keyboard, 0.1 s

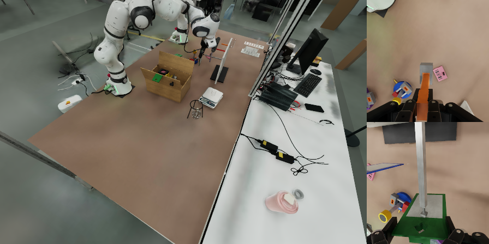R 200 656 1219, -7 91 41, -33 37 -87, 78. L 276 532 1635, 2 100 -9, 99 -1 12, 15. Camera 868, 5 81 59, 100 -7 0

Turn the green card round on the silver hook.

R> x40 L> x15
